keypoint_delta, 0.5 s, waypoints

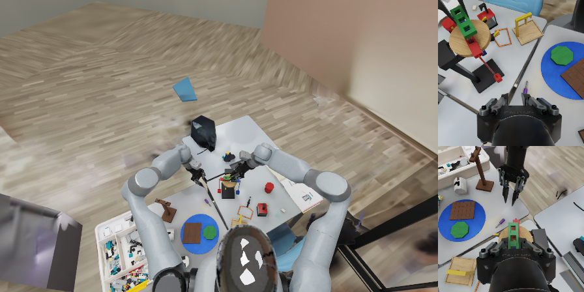R 82 1033 611, -50 86 4, 7 0 100, 23. L -77 1125 613, 38 91 -15, -57 10 -81, 29. Camera 1292, 1 77 64, 100 -1 0

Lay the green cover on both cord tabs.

R498501508501499523498499477 L500500500503500503498501496
